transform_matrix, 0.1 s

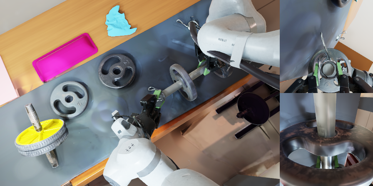R 554 -263 73, -25 19 -95, -97 -3 25, 28. L 549 -59 75, 48 -78 -40, 60 -4 80, 38. Camera 390 119 1005, 22 -14 -97, -53 -85 0
right matrix: -0.023 -0.967 -0.253 0.554 -0.982 -0.025 0.185 -0.263 -0.185 0.253 -0.949 0.073; gripper: 0.028
left matrix: 0.643 0.598 0.479 0.549 0.622 -0.044 -0.782 -0.059 -0.447 0.800 -0.400 0.075; gripper: 0.038

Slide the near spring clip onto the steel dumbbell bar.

right matrix: -0.032 -0.971 -0.236 0.558 -0.984 -0.011 0.179 -0.264 -0.176 0.238 -0.955 0.071; gripper: 0.000
left matrix: 0.691 0.595 0.411 0.552 0.560 -0.082 -0.824 -0.043 -0.456 0.800 -0.390 0.074; gripper: 0.000
